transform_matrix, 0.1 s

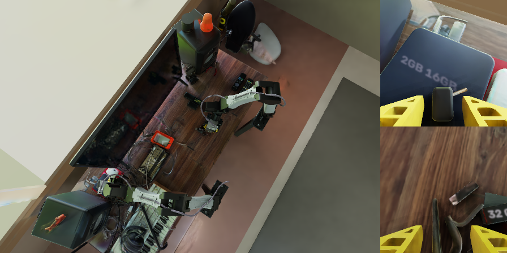R 241 -33 25, -13 63 -76, 98 20 1, 40. L 550 571 84, 68 32 -66, 42 -91 0, 32. Camera 221 236 1251, 11 -17 -98, -83 -55 0
right matrix: -0.157 0.979 -0.126 0.241 0.748 0.202 0.633 -0.033 0.645 0.005 -0.764 0.025; gripper: 0.040
left matrix: 0.595 0.423 0.683 0.550 0.279 -0.906 0.317 0.571 0.753 0.002 -0.658 0.084; gripper: 0.032

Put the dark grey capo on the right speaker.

right matrix: -0.145 0.981 -0.128 0.241 0.760 0.193 0.621 -0.036 0.634 -0.007 -0.773 0.018; gripper: 0.039
left matrix: 0.566 0.417 0.711 0.551 0.256 -0.909 0.329 0.571 0.784 -0.003 -0.621 0.114
